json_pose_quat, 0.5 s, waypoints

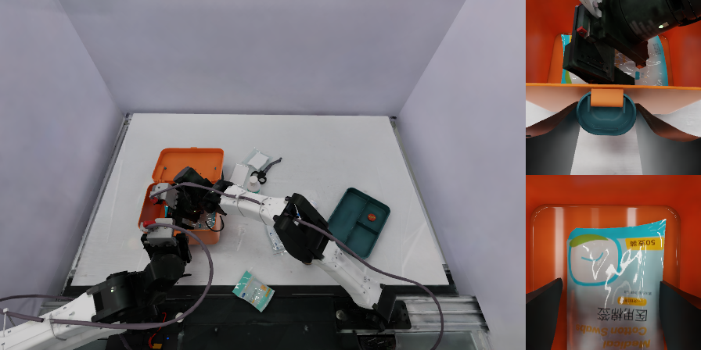R 285 257 24, -1 76 -65, 100 0 -1, 82. L 186 232 107, 94 0 -33, 1 -100 2, 49. Camera -96 9 839, 56 -2 -83, -2 -100 2
{"right": {"position": [0.285, 0.257, 0.024], "rotation": [0.297, -0.643, -0.643, -0.292], "gripper": 0.082}, "left": {"position": [0.186, 0.232, 0.107], "rotation": [0.006, 0.816, 0.009, 0.578], "gripper": 0.049}}

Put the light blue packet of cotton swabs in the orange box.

{"right": {"position": [0.283, 0.258, 0.029], "rotation": [0.297, -0.643, -0.643, -0.293], "gripper": 0.086}, "left": {"position": [0.185, 0.233, 0.105], "rotation": [-0.002, 0.818, -0.002, 0.576], "gripper": 0.005}}
